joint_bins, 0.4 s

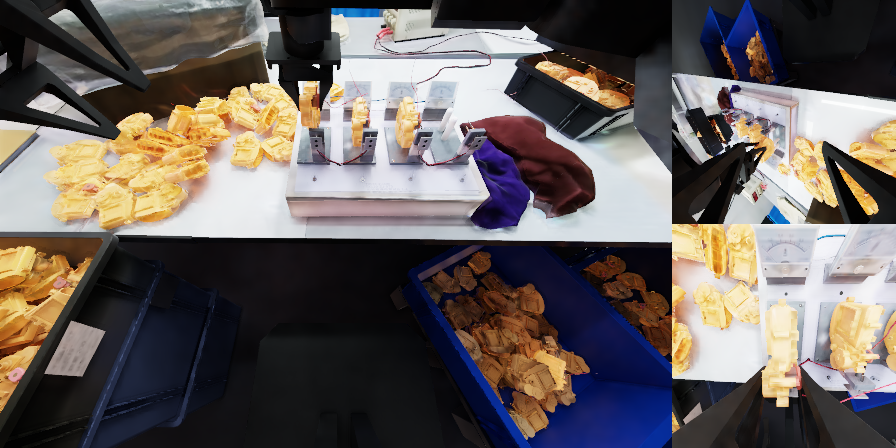R joints -97 -2 93 -78 -112 -77 68, 597 73 714, 14 2 -99, 3 -100 -2, 34. L joints 120 -73 -100 121 -33 -46 68, 427 244 811, 0 -58 -82, 0 82 -58, 87. Torso joints 140. Base. Camera 219 27 935, 50 0 -86, 0 -100 0

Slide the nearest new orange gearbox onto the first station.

136 128 130 128 129 126 117 39 128 128 128 128 128 128 128 224 128 128 128 128
